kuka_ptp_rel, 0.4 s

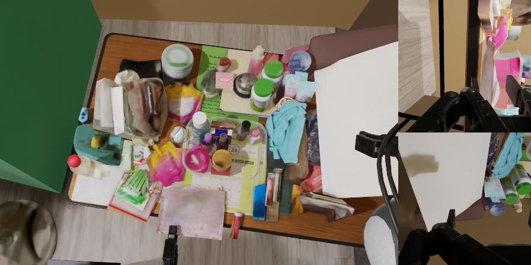R joints -4 -63 -6 -161 -3 127 -9, 349 -356 394, 48 0 -88, -2 100 -1, 88. L joints -5 -64 -134 -164 13 153 -59, 164 62 25, 97 -3 -26, 26 0 97, 39. Camera 148 -10 1034, 29 1 -96, 4 -100 0

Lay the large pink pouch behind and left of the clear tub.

L: PTP_REL {A1 0.23, A2 -0.43, A3 -0.08, A4 -0.09, A5 -0.08, A6 0.53, A7 0.04}
L: GRIP(39.6)
